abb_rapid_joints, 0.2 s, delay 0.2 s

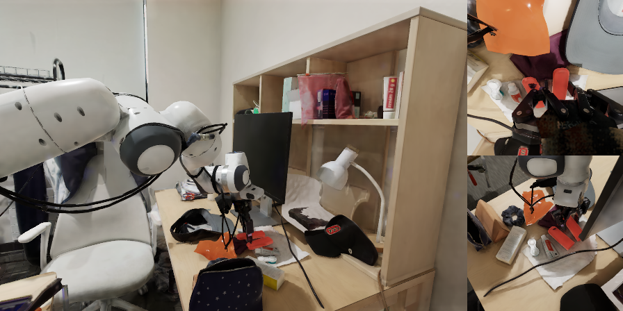R joints -5 66 32 -68 -47 131 60, 755 199 18, 16 -7 -98, 35 94 -1, 53. Camera 226 -487 469, 55 83 -14, 84 -55 2
MoveAbsJ [-4.9,66.4,31.9,-68.4,-47.0,131.2,60.1], vmax, fine, tool0;
g_MoveTo 52.8;

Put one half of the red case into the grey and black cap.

MoveAbsJ [-4.1,67.2,31.3,-67.2,-47.7,132.4,60.8], vmax, fine, tool0;
g_MoveTo 53.4;
